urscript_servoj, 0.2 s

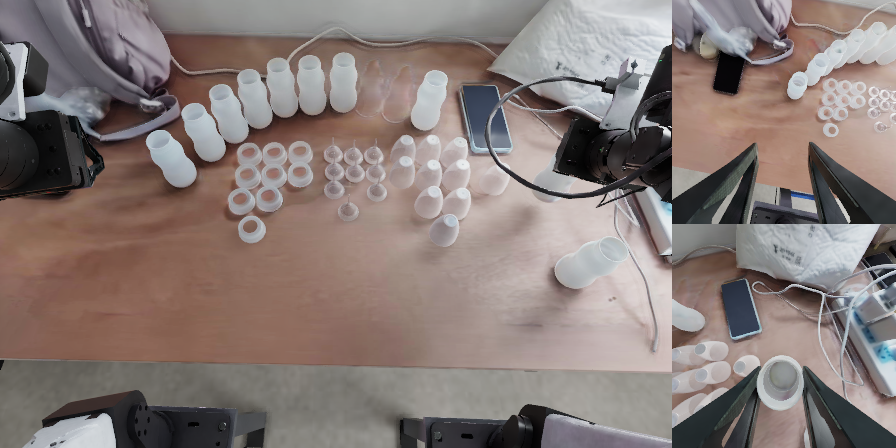R joints -16 86 57 -22 -1 0, 380 -338 128, 60 -16 -78, -27 -96 -1, 42. L joints 12 67 70 -63 0 0, 272 289 229, 49 11 -86, 21 -98 0, 52. Camera 50 -10 564, 43 2 -90, 4 -100 -1
servoj([-0.2833, 1.4981, 0.9904, -0.3894, -0.0131, 0.0013]) # right
rq_move(146) # right
servoj([0.2071, 1.1691, 1.2299, -1.1066, -0.0022, -0.0005]) # left
rq_move(119) # left

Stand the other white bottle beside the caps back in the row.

servoj([-0.1881, 1.4441, 1.1385, -0.5054, -0.0133, 0.0008]) # right
rq_move(209) # right
rq_move(118) # left
